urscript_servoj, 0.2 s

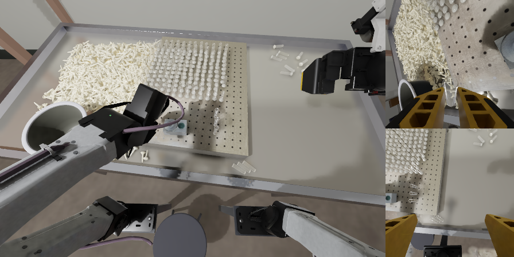R joints -13 76 99 -83 -6 -11, 275 -279 367, 50 -1 -86, -1 -100 0, 94. L joints -26 73 45 -37 -33 16, 292 189 169, 57 34 -75, -37 -71 -60, 14. Camera 54 2 608, 43 2 -90, 2 -100 -1
servoj([-0.2355, 1.3259, 1.7227, -1.4503, -0.1062, -0.1932]) # right
rq_move(0) # right
servoj([-0.4618, 1.2746, 0.7893, -0.6429, -0.5824, 0.2784]) # left
rq_move(218) # left

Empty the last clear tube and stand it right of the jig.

servoj([-0.5979, 1.2502, 0.6930, -0.5061, -0.5815, 0.1319]) # left
rq_move(231) # left
